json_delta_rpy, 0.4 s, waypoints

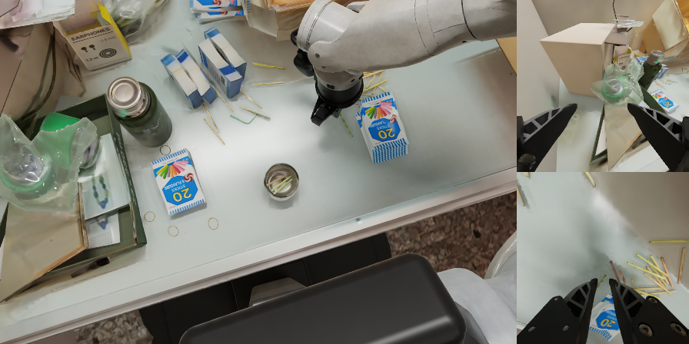R 322 -220 21, -14 -10 -99, 61 -79 0, 21. L 250 416 229, 75 -29 -59, -37 -93 0, 82. Camera 110 13 890, 17 -6 -98, -32 -95 0

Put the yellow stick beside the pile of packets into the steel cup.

{"right": {"position": {"x": 0.7, "y": 1.4, "z": -5.3}, "rotation": {"roll": 0.0, "pitch": -0.1, "yaw": 1.6}}}
